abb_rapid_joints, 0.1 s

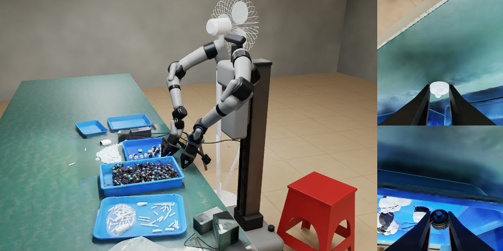R joints -65 14 -104 -90 -63 6 -55, 406 35 29, 49 -1 -87, -10 99 -7, 19. L joints -59 54 -98 -106 -104 -21 -19, 330 139 15, 30 -22 -93, 59 81 0, 21. Camera 890 1690 836, -33 -88 -34, -94 35 0
T_ROB_R: MoveAbsJ [-64.8,13.6,-103.5,-89.9,-62.9,6.3,-54.7], vmax, fine, tool0;
T_ROB_R: g_MoveTo 18.9;
T_ROB_L: MoveAbsJ [-58.8,54.0,-97.9,-105.6,-104.3,-21.5,-19.0], vmax, fine, tool0;
T_ROB_L: g_MoveTo 21.4;

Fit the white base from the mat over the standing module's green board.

T_ROB_R: MoveAbsJ [-67.7,17.1,-99.7,-93.2,-56.5,3.7,-55.5], vmax, fine, tool0;
T_ROB_R: g_MoveTo 11.8;
T_ROB_L: g_MoveTo 14.4;
